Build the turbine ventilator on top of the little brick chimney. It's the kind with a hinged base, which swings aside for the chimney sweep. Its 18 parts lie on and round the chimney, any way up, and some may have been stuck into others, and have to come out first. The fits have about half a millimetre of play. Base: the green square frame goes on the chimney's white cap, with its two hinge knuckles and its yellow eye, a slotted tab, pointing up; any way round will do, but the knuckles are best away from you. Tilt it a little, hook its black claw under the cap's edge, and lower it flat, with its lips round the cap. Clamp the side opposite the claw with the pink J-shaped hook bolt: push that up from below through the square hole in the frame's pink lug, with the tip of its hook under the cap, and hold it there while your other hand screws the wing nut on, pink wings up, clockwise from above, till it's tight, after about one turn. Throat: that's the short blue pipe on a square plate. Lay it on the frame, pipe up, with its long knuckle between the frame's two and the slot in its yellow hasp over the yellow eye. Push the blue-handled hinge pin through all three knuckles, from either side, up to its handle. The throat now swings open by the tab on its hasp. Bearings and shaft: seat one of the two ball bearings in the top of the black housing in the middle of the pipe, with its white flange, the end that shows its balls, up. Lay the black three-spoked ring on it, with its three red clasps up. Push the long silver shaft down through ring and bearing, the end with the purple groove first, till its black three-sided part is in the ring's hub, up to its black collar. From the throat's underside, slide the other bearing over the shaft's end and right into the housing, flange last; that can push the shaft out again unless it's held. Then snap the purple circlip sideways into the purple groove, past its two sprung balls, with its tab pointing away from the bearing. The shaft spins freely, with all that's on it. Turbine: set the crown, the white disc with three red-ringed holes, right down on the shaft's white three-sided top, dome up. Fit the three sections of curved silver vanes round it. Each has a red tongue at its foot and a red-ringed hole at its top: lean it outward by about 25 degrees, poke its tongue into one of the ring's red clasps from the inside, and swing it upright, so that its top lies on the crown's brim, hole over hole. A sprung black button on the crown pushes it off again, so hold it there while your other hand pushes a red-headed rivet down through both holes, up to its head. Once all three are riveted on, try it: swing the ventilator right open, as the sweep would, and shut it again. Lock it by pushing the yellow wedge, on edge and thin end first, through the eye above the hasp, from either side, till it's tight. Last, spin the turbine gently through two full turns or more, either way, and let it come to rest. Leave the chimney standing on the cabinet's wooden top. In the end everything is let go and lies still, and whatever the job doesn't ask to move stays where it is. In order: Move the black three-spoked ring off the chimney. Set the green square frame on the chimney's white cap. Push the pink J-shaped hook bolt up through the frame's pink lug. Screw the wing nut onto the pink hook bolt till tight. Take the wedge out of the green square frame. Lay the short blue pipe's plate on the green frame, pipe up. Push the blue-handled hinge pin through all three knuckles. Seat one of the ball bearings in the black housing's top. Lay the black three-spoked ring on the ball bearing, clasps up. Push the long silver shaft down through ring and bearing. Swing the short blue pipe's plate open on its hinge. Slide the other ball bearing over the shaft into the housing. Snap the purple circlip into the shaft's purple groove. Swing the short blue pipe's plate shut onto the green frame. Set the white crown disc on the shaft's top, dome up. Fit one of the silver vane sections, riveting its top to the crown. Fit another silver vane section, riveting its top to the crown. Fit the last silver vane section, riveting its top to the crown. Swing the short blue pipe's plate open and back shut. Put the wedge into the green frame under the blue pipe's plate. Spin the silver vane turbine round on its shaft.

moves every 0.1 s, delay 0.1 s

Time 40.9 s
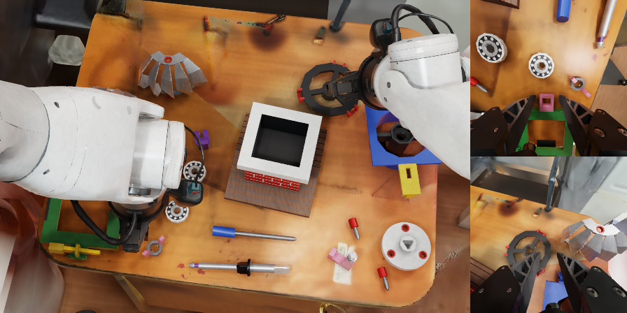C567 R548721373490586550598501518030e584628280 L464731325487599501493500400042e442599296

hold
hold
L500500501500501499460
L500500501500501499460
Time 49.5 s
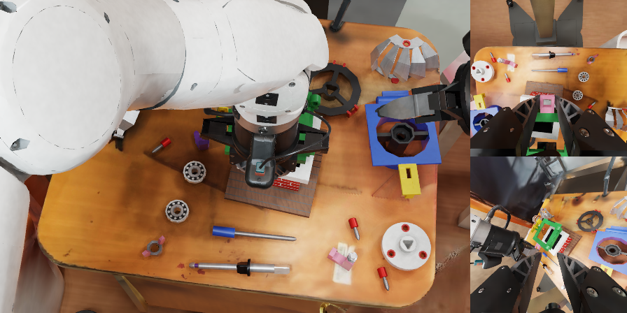C567 R545677337426564519566566535030e617603259 L510700329498600491401500516024e467581296

L506501501499505499490
L505501501500505499490
L505501501500504500490
L505501501500504500490
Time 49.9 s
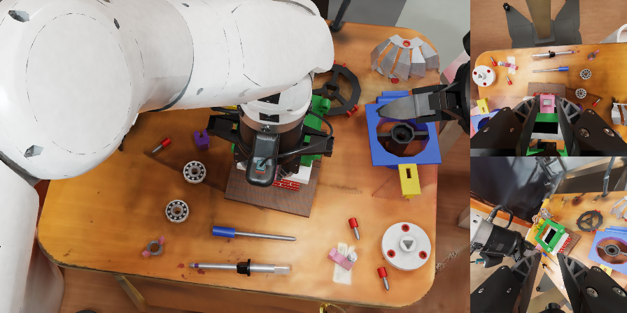C567 R545677337426564519566566535030e617602259 L511701329498600490403500523024e468583296

L504500501500503499490e495507502
L502500501e493505502
hold
hold
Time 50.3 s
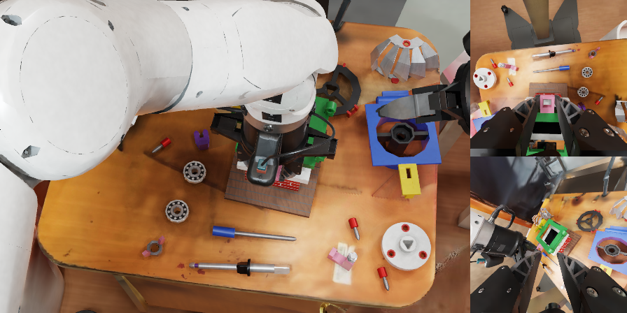C567 R545677337426564519566566535030e617602259 L512702329498600490403501525024e468585296

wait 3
L501504500
L501508500
L500506499
L499506500
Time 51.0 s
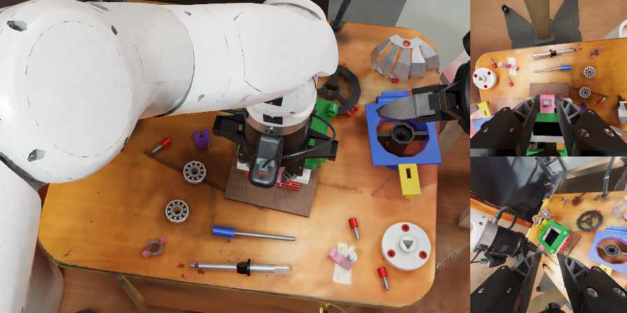C567 R545677337426564519566566535030e617602259 L513703329499600490403501525024e468586296

L499507501
L499507501
L500505501
L499504501500499501490
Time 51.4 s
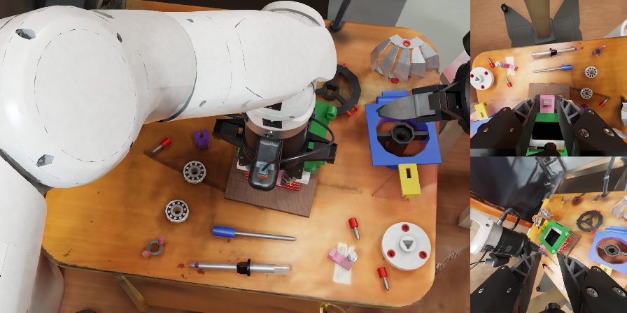C567 R545677337426564519566566535030e617602259 L513706330499600490403501525024e468588297

L499503500e496506501
Le495505501
L500501498
L499500497
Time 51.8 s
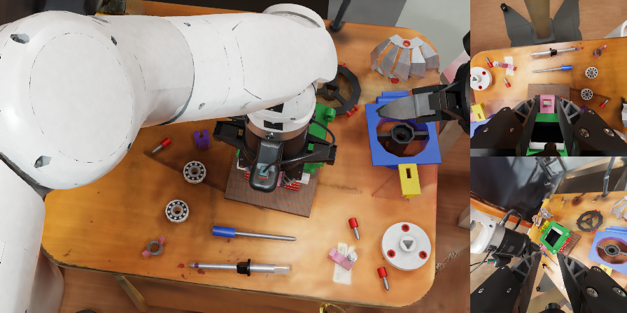C567 R545677337426564519566566535030e617602259 L513707329498599490403501525024e468590297

L498501495501500500490
L499500495
L499500497
L499500498
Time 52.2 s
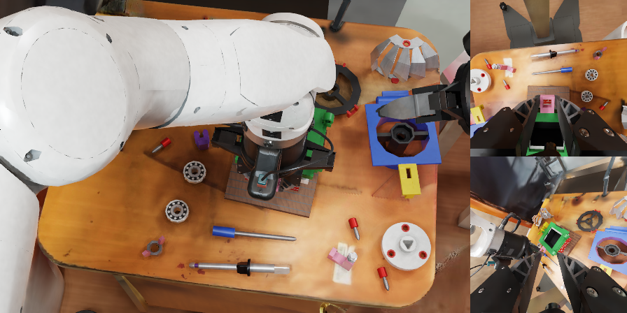C567 R545677337426564519566566535030e617602259 L512707328498600491403500525024e467589297

L499500497501500500490
L499499497
L500499499
L500501499501500499490
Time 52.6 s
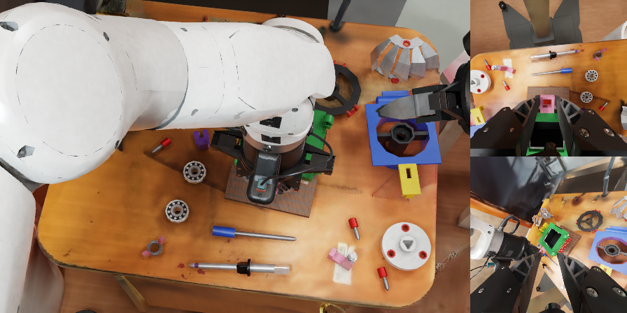C567 R545677337426564519566566535030e617602259 L512707327498600492403500525024e466588297

L500503499503500499490
L500503499503500499490
L500503499502500499490
L500503499502500499490
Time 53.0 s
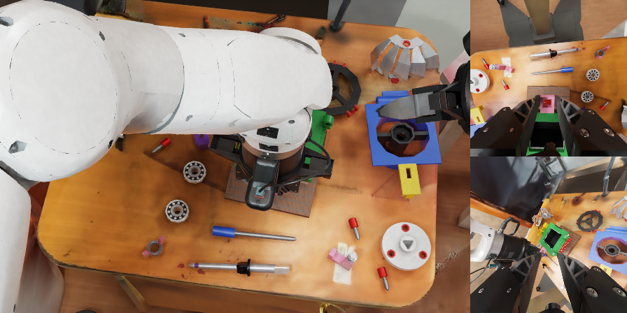C567 R545677337426564519566566535030e617602259 L512708327500600496403501525024e466588297

L500502498
L500502498502500500490
L500503499503500499490
L500503499e495502501
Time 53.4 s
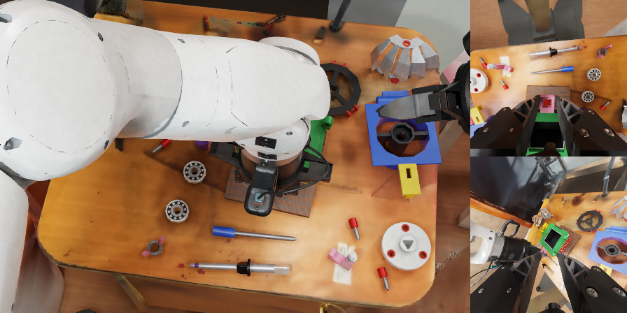C567 R545677337426564519566566535030e617602259 L512709327500600499403500525024e465587297

hold
hold
hold
hold
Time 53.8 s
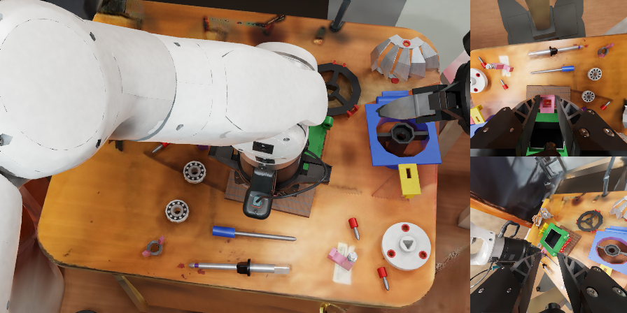C567 R545677337426564519566566535030e617602260 L512710327501600500403501525024e464588297

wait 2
R500503497503492500500 L500501499500500500518
R499507494507485499500 L500501499500500500518
R500510494508483499500 L500494499500500500515
R499511494507483499500 L500488500
R501507498504491499500 L499490502
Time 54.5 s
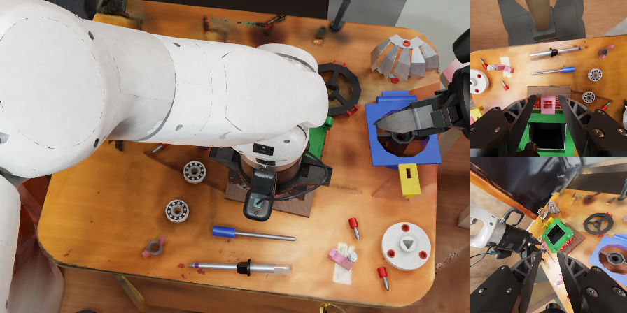C567 R544680334423564507555560557030e615603263 L512708326501600500403501525041e464586297

R500504499502496500500 L499490500
R500504498502496500500 L499487499
R500504497502495499500 L500484501
R500504497502494499500 L499485501
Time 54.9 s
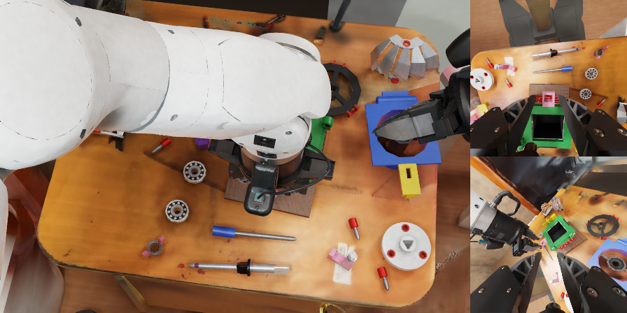C567 R544681333423564504552558563030e613604265 L512703326501600500403501525041e462582297

R499504498503494500500 L499485500
R500504498503495500500 L499484500
R501504498501496500500 L499488500
R500504498501496499500 L499488500
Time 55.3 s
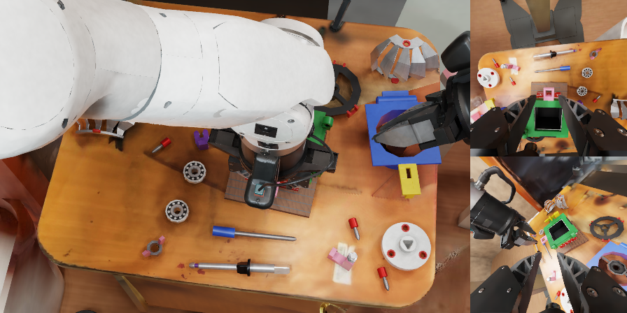C567 R544683332423563500546557568030e612604266 L512698326501600500403501525041e461578297

R499504498502496499500 L498486500
R499503498502496500500 L499484501
R500504498502495500500 L499485500
R500504498502495500500 L499485500
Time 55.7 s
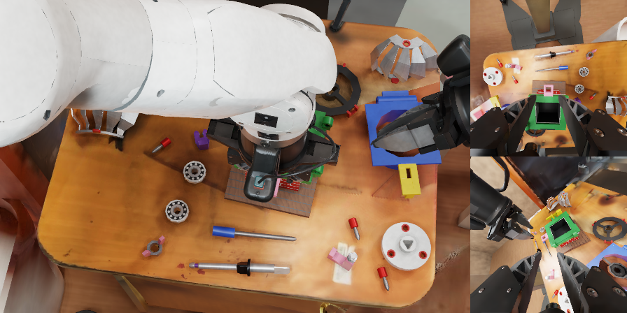C567 R544684332423564498543554572030e611604267 L512693326501600500403501525041e460575296

R500504498502496499500 L499484500
R500504498502496499500 L499484500
R499503498502496500500 L499486500
R500503498502496500500 L499486500
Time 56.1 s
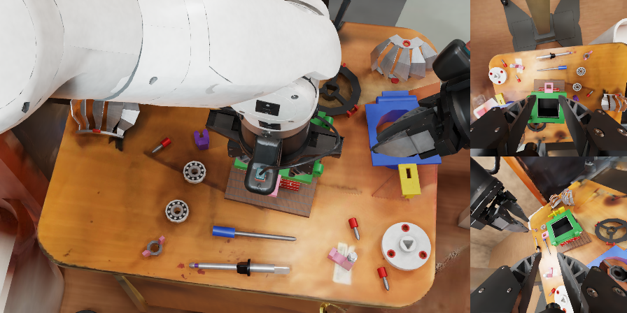C567 R544685331423564495538552577030e610605269 L512687326501600500403501525041e459570295

R500504497502495500500 L499485500
R500504497502495499500 L499485500
R500504498502496499500 L499485500
R499504498502496500500 L500484500
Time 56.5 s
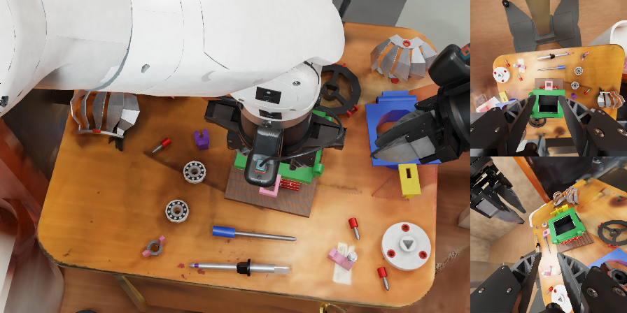C567 R544687330424565492534550580030e609605270 L512682326501600500403501525041e458567294

R499504497502495500500 L499484501
R500505497501495500500 L499485500
R500505497501496499500 L499485500
R500503498 L500490500
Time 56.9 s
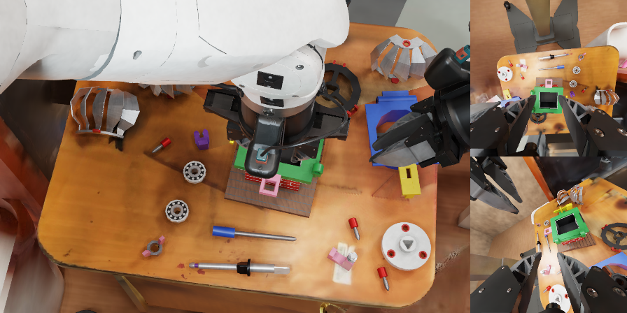C567 R544688329425565488528547584030e608606272 L512675326501600500403501525041e457563293

R499506495503493500500 L499496501
R499510493506487500500
R499511494505489499500
R499511493504490499500
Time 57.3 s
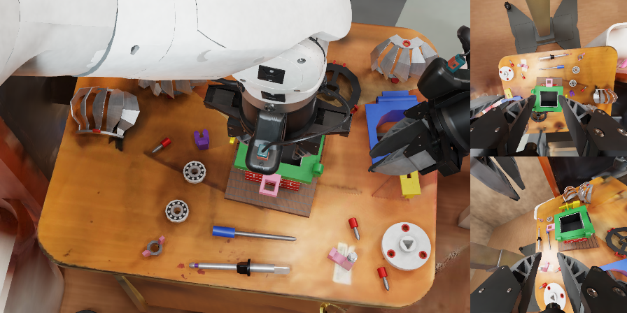C567 R543691327427566483518542589030e606607273 L512674326501600500403501525041e457562292

R499512491505488500500
R499511492504489500500
R500512492504489499500
R499513492506487499500
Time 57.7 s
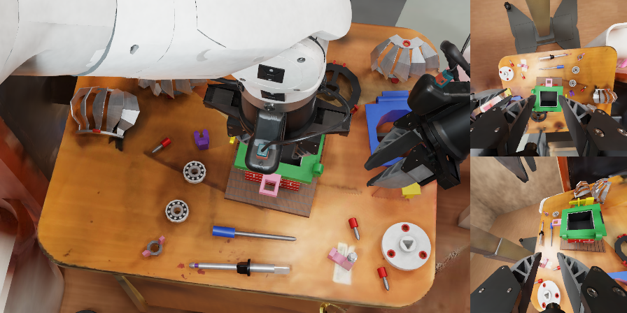C567 R543695324431568475501535594030e603608276 L512674326501600500403501525041e456562292

R499511492504489499500
R499511492504489499500
R500513491506488499500
R499511492504490500500
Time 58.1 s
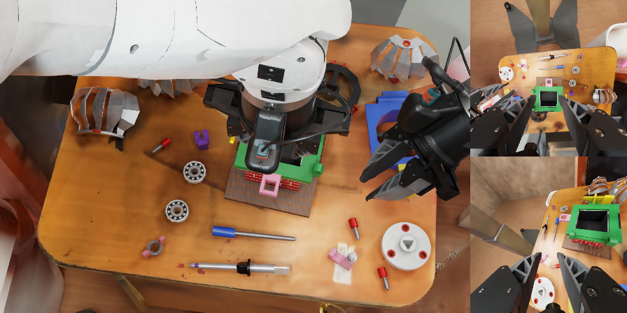C567 R543700321437571470485527595030e601609278 L512674326501600500403501525041e456562292

R498511491504489500500
R499513491506486499500
R499511492504489499500
R498510493504489500500
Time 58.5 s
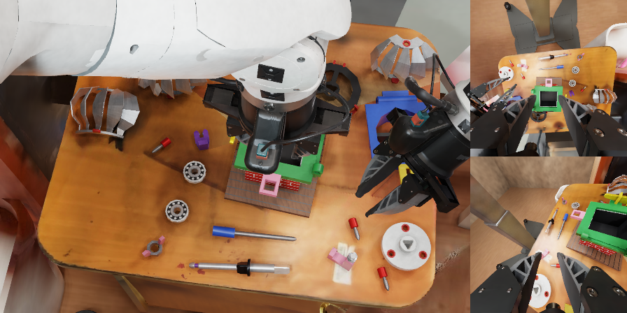C567 R542704318442574465470521593030e599610279 L512674326501600500403501525041e456562292

R500511493506487500500
R499510493504490499500
R498509493504490499500
R498509493505489500500
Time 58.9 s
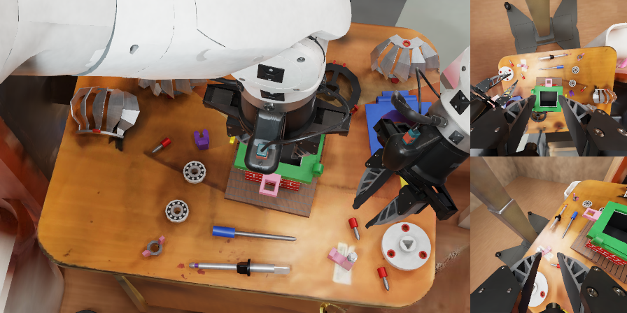C567 R542708315450577461454514588030e596611281 L512674326501600500403501525041e456562292

R498507493504490500500
R498505496503493500500
R497504497503493500500
R498505496503492500500
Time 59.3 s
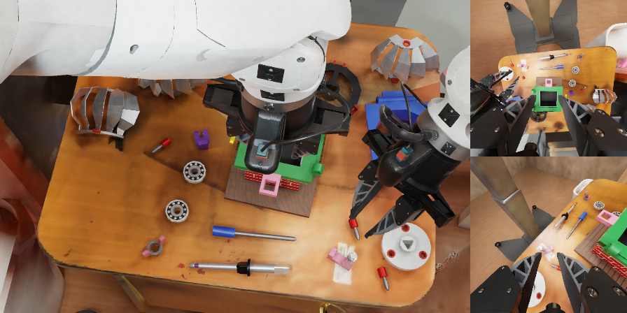C567 R542711314455579459444510582030e595611282 L512674326501600500403501525041e456562292

R498505495503491500500
R499505496504492500500
R498504497503495500500
R498503497502495500500
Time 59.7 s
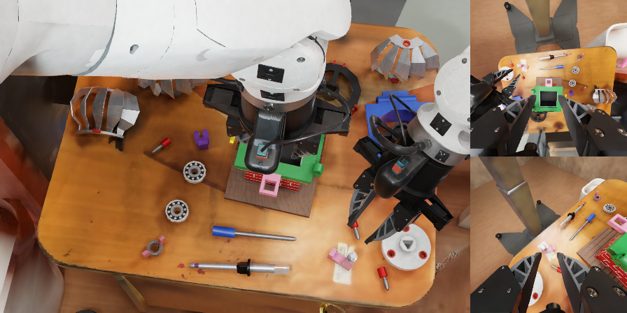C567 R542712312459581459436507577030e594611282 L512674326501600500403501525041e456562292

R499503497502494500500
R498503497503494500500
R498503497503494500500
R498503497502494500500
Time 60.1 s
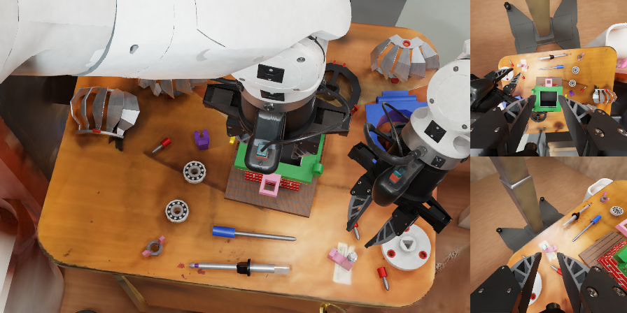C567 R542714311463583458430504571030e594611283 L512674326501600500403501525041e456562292

R499503498502494500500
R499502499502496500500
R499502498502496500500
R498503497502494500500
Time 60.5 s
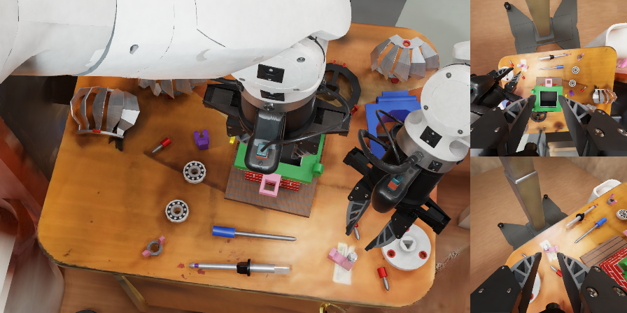C567 R542715311466584458425502566030e593611283 L512674326501600500403501525041e456562292

R498503497502494500500
R498503498503494501500
R499503497503494501500
R499503497502494500500
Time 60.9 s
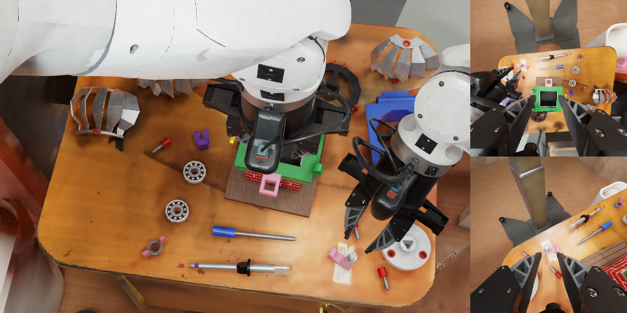C567 R542717310469586459419500559030e593611283 L512674326501600500403501525041e456562292

R499501498501496500500
R498500500
hold
hold
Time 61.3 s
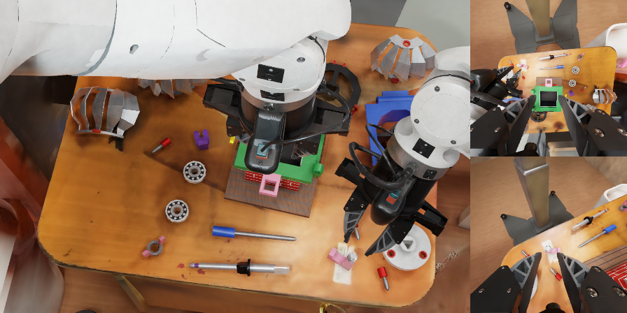C567 R541717309471586458418499557030e592611284 L512674326501600500403501525041e456562292

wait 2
R498507497
R496512494
R496514491
R497512493
R498509495
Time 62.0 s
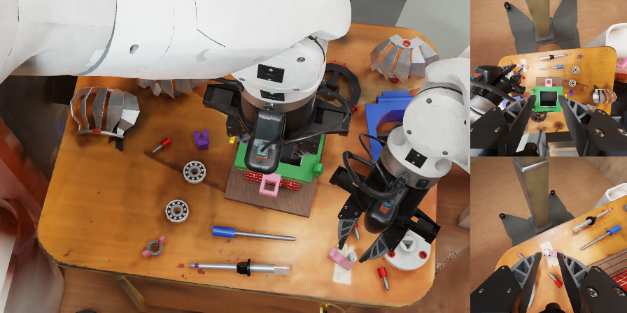C567 R540721307471586459417499556030e591613284 L512674326501600500403501525041e456562292

R499506496
R499505497
R499506497
R499506496
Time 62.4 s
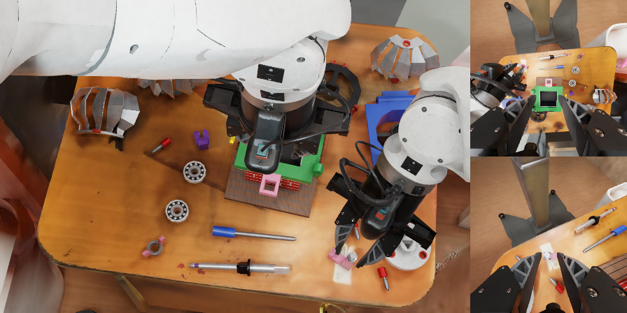C567 R539723307471586459417499556030e590615284 L512674326501600500403501525041e456562292

R499506496
R499504497
R499503498
R499503498
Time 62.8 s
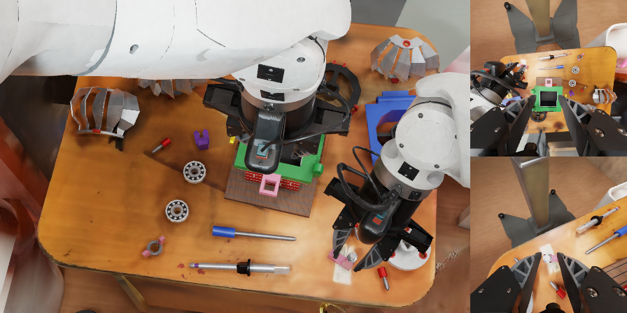C567 R539725306471586459417499556030e590615284 L512674326501600500403501525041e456562292

R500502498
R500502498
R500501499500500500470
R501501499500500500470
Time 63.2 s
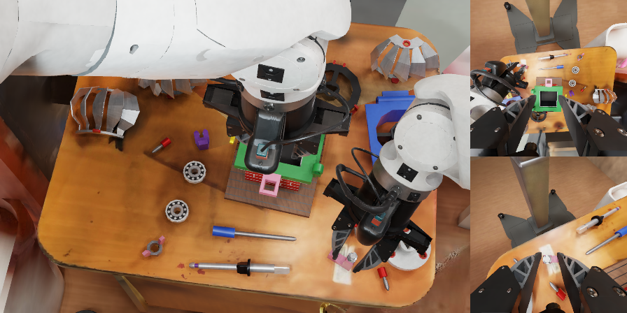C567 R538725306471586459417499556023e590616284 L512674326501600500403501525041e456562292

R500501499500500500484
R500501499500500499489
R501501499500500499488
R501501499500500500488
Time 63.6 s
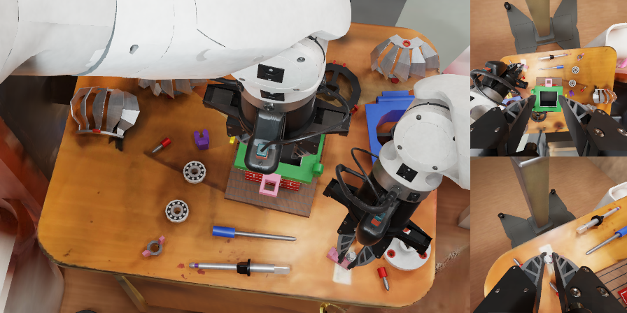C567 R538725306471586459417499556013e590616284 L512674326501600500403501525041e456562292

hold
hold
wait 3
R500495499499501499490
R500489500499502499490
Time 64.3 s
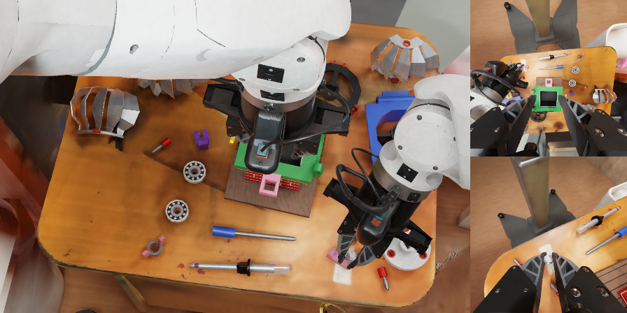C567 R539725305471586458418500557013e590615283 L512674326501600500403501525041e456562292

R498484502499503500490
R498484502
R497488502499503500490 L498496496502500501489
R497492503499504499490 L497492492504500502489
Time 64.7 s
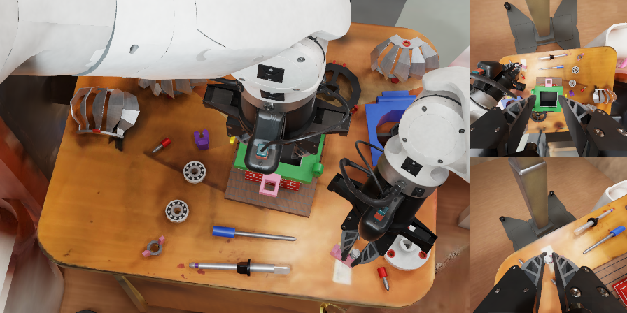C567 R539720305470586458420501560013e592613283 L511674326500600501403500525039e456561292

R497493503499504499490 L497490489504500502493
R497493503499504499490 L497489489504500502500
R497493503499504500490 L496489490504500502500
R497493502498504500490 L497490489504501502500
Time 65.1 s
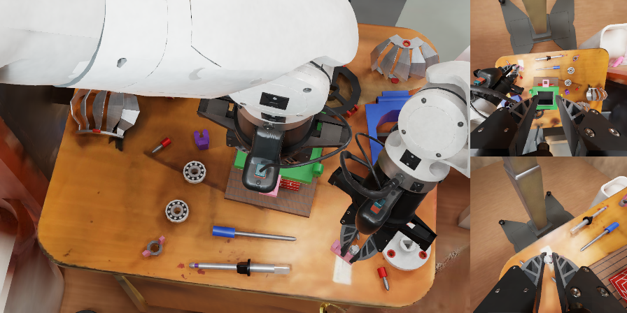C567 R538718306469586459424504565013e593612283 L509669322497600508403495524030e456555289

R498493502498504499490 L497491490504501502500
R498493504499505499490 L499491489504500502500
R497493505499505499490 L499491489505500502500
R497493504498505499490 L500491488505501502500
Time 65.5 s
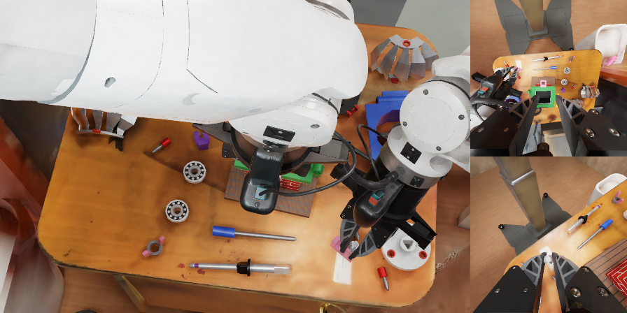C567 R538716307468585459429507570013e593611283 L508665318494599514403490523030e455550286

R496492504498506499490 L500491487505500502500
R497493505498506499490 L500491487505500501500
R497493504498506499490 L499491487505501502500
R497492505498507499490 L501493487506500502500
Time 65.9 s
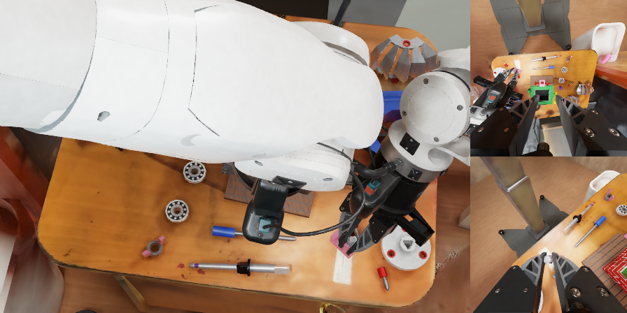C567 R537714308466585459436511576013e594610283 L507662313491597522403486522030e457545283

R496490505498507499490 L504495487507500501500
R496490505498507499490 L504496486507500501500
R496490505497507499490 L504496486507500501500
R497492505498506499490 L504496488506500501500
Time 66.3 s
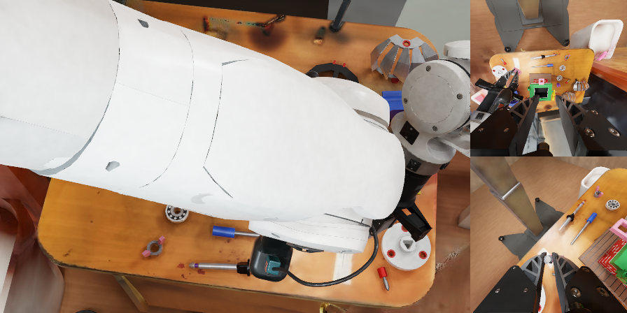C567 R536712309464584460444515581013e594610283 L508660309490595531403483519030e460542280

R497492506498506499490 L506500490506500500500
R496490506498508499490 L510504490507499499500
R496489507498508498490 L511506489507499499500
R495489506498508499490 L511506489507500499500
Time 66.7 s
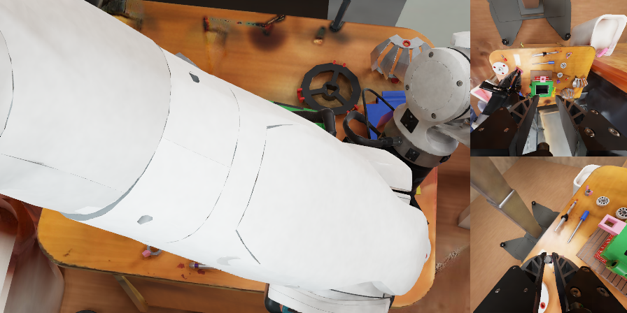C567 R536708312462584461455520587013e595609283 L512660305489590542403482515030e466542278

R495491504498505500490 L507505491505500499500
R497493503498505499490 L507507494503499499500
R497493504498506499490 L509510497503499498500
R496492505498505499490 L512511497504499498500
